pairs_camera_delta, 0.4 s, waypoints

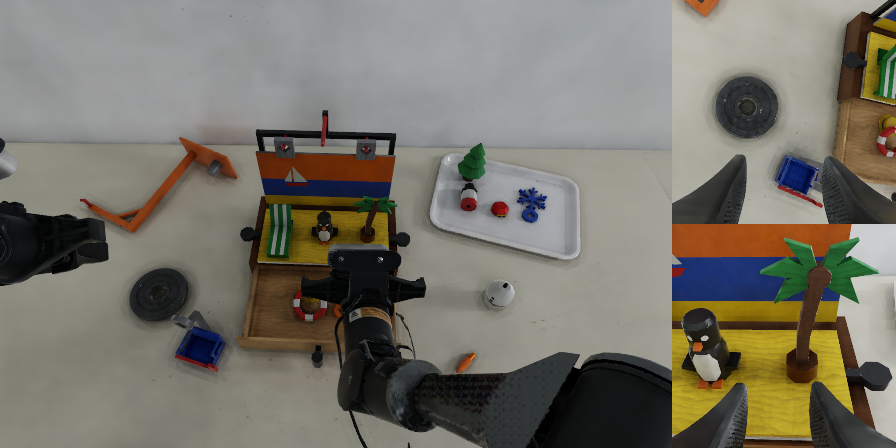R 35 46 619, -2 -54 84, 100 1 3, 34. L -285 33 458, 17 16 97, 97 -21 -14, 42. Camera 628, 0 -58 -81

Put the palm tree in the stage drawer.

R: position x=+11 y=-13 z=+4 rotation rx=+2.1 ry=+2.5 rz=+1.0 grip=-1 | L: position x=+0 y=+1 z=+0 rotation rx=-0.2 ry=+0.0 rz=-0.7 grip=+1
